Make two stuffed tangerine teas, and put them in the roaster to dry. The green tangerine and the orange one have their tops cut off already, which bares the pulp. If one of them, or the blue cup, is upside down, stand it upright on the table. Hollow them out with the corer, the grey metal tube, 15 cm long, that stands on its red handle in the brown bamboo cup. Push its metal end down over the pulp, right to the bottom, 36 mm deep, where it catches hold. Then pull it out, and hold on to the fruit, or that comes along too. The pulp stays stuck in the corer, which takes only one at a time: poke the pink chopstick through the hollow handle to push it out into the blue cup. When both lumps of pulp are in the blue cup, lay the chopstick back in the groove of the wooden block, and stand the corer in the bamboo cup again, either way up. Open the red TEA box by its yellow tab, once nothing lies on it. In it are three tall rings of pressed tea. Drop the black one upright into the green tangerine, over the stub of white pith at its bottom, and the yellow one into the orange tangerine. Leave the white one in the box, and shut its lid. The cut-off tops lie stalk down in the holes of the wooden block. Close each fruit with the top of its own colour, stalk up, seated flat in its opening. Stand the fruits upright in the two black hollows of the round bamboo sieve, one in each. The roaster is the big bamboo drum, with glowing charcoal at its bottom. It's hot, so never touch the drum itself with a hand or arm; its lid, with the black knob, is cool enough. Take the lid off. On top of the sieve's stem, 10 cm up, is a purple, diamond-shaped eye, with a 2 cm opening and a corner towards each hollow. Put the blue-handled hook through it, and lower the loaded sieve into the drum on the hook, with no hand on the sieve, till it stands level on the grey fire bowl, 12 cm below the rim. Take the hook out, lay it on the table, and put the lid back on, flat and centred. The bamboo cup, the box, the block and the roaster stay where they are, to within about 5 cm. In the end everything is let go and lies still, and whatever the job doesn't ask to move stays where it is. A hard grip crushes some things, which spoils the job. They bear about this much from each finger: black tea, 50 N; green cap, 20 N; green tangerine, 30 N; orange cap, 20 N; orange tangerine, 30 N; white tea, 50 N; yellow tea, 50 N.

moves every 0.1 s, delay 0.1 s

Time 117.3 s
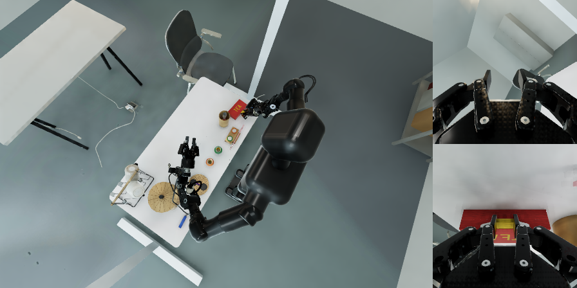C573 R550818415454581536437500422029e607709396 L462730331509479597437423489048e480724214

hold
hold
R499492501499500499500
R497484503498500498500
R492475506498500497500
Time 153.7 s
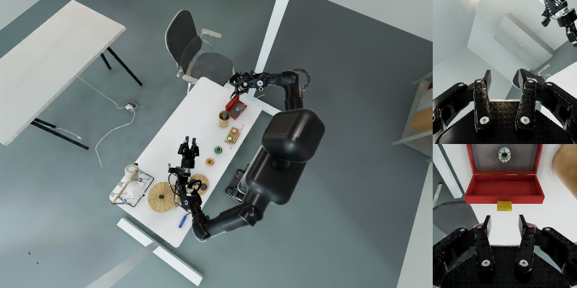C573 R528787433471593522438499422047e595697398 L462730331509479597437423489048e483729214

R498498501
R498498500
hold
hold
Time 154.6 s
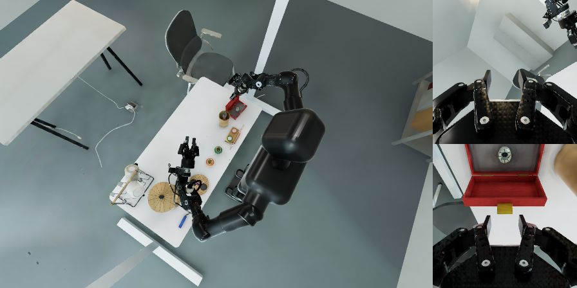C573 R527790434471593522438499422047e593697398 L462730331509479597437423489048e484729214

R499511501
R500511501
R500510500
R500507501
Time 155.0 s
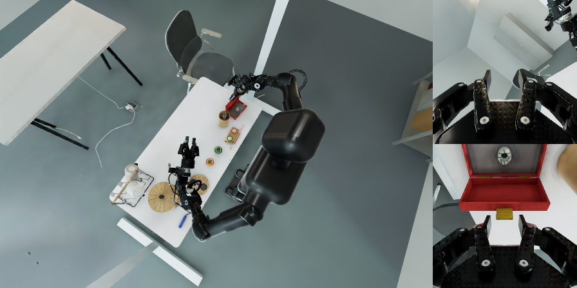C573 R527794434471593522438499422047e592700398 L462730331509479597437423489048e484729214

R499507501
R499507501
R500506500
R500504501
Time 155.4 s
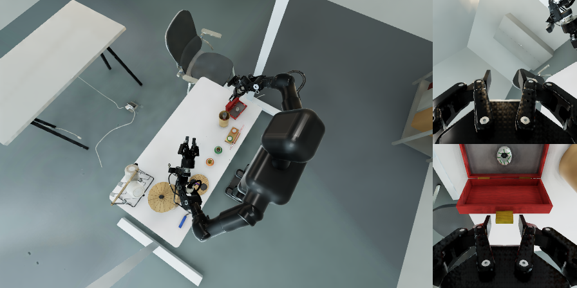C573 R526797434471593522438499422047e590701398 L462730331509479597437423489048e484729214

R500503501
R500503500500499500495
R501502500500499500495
R501501501500500500495
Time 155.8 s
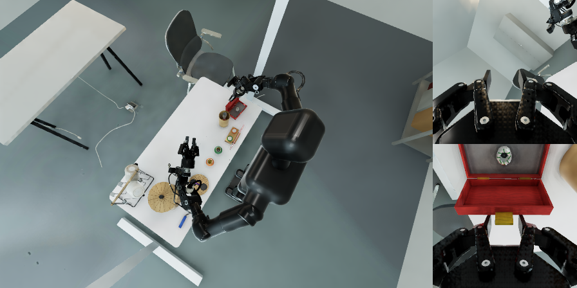C573 R526797434471593522438499421045e590702398 L462730331509479597437423489048e484729214

R501501501500500500495
R501501501500500500495
R501500500500500500495
R500500500501500500495
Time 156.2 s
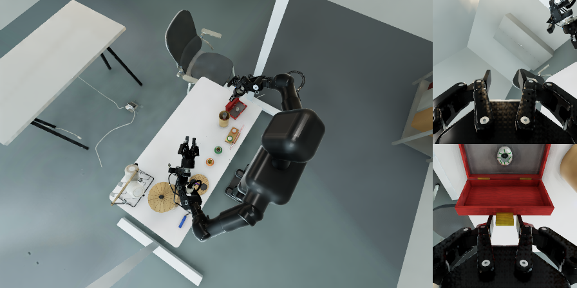C573 R526798435471593522438499421039e590702398 L462730331509479597437423489048e484729214

R500500500500500500495
R500500499500500500495
R500500500500500500495
R500500500500500500495
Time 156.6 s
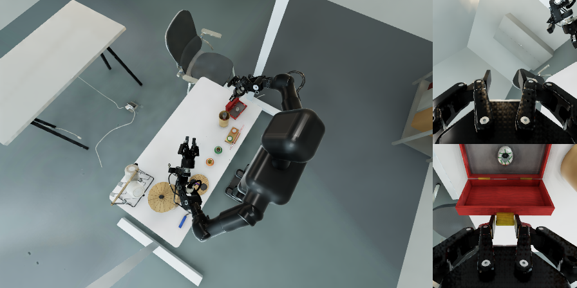C573 R526798435471593522438499421033e590702398 L462730331509479597437423489048e484729214

R500500500500500500495
R500500500500500500495
R500500500500500500495
R500500500500500500495
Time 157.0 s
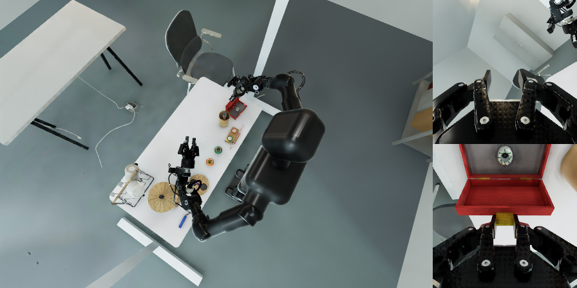C573 R526798435471593522438499421029e590702398 L462730331509479597437423489048e484729214

R500500500500500500495
R500500500500500500507
hold
hold
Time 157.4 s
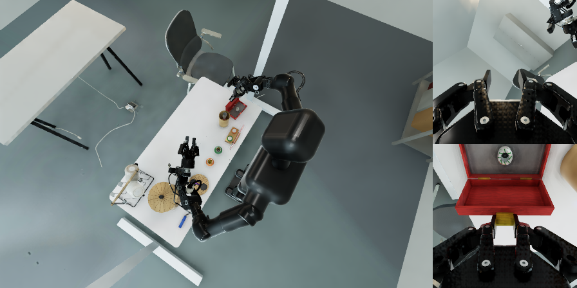C573 R526798435471593522438499421029e590702398 L462730331509479597437423489048e484729214

hold
R507499495501501501500
R513497490502501502500
R521499484502501503500
R525501481502500504500
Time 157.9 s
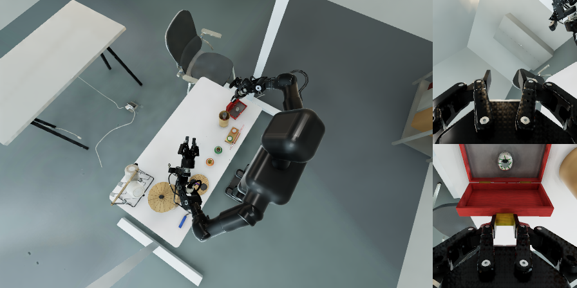C573 R529797432469592525437500422029e595700398 L462730331509479597437423489048e484729214

R527506479502500504500
R527510479503500503500
R526515480503500503500
R525519480502500503500
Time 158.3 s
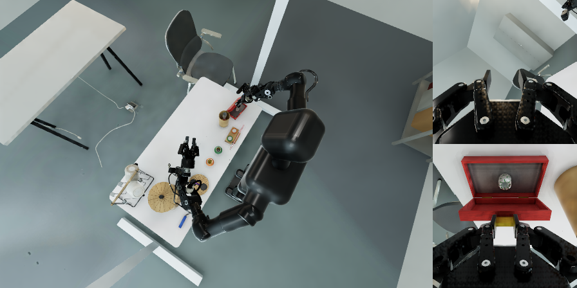C573 R538799425463588530437500422029e605698397 L462730331509479597437423489048e484729214

R524524482502500503500
R521525484502500503500
R513517490
R509516493501500501500
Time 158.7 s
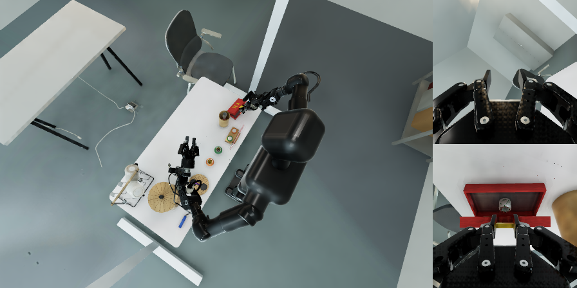C573 R546807418458585533437500422029e608701397 L462730331509479597437423489048e484729214

R507517494502499502500
R507518494502499502500
R504511496
R503509497
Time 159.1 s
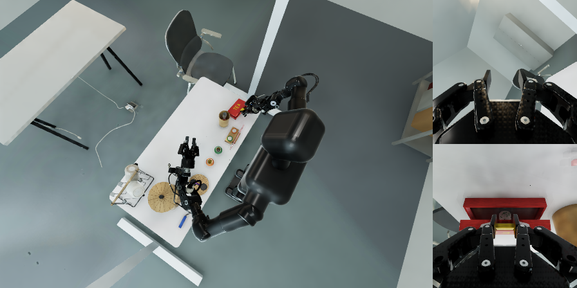C573 R548813416456583535438500422029e608705396 L462730331509479597437423489048e484729214

R502509498501500501500
R502510498
R501506498
R500505499
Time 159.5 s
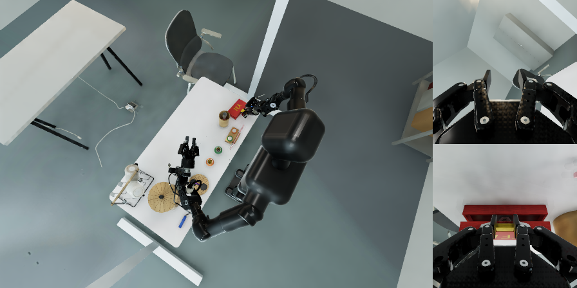C573 R549816416455582536437500422029e607708396 L462730331509479597437423489048e484729214

R500506499500500501500
R500508499
R500508499
R500505499
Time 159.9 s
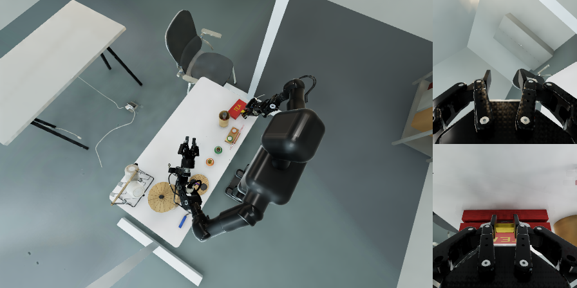C573 R550818415455582536437500422029e607709396 L462730331509479597437423489048e484729214

R499501500501500501519
R499500500501500501519
R500501500500500500514
hold
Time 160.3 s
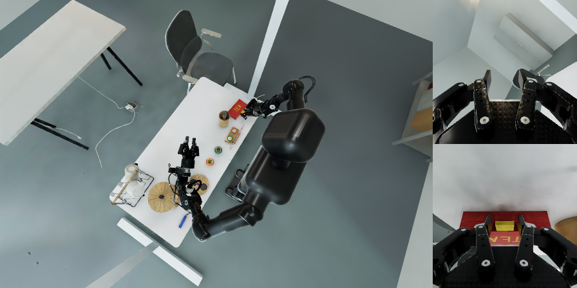C573 R550819415454581537437500422046e607711395 L462730331509479597437423489048e484729214

hold
hold
hold
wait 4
R506491494 L509512502499502501484
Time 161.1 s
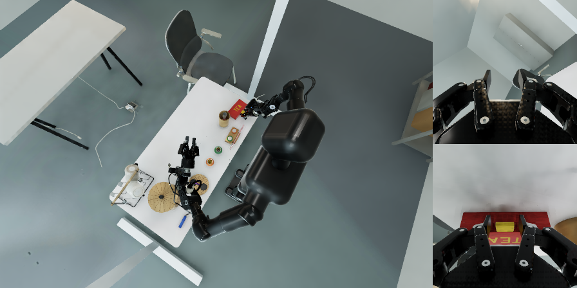C573 R550819415454581537437500422048e607710395 L462730331509479597437423489048e484729214

R512483488 L517524504498505503484
R514482489 L518526504498505502490
R504484483499495496510 L517525503498505502500
R494485475497491492510 L520528503498506503500
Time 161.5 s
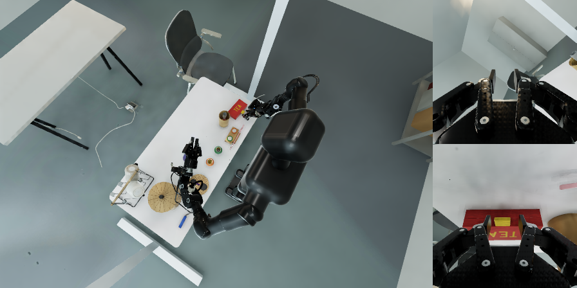C573 R553814410455582535438500421049e610706396 L468739332516482597440420495033e485732216

R489487478497492494507 L517524503498505502500
R485490479498492494500 L516522503498504502500
R482493474497490491500 L517523502498505503500
R481494477497491494500 L514518502498504501500
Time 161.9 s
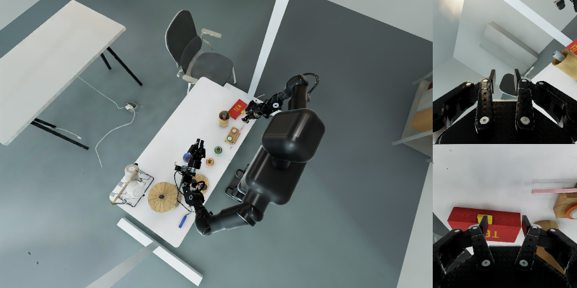C573 R550810401462589526449503414057e608703397 L476749333524486596444417502033e486735219

R481496477497491495500 L509512502499503501500
R481497473497489492500 L508510501
R481496477497491494500 L505507501499502500500
R481497477497491494500 L503503500
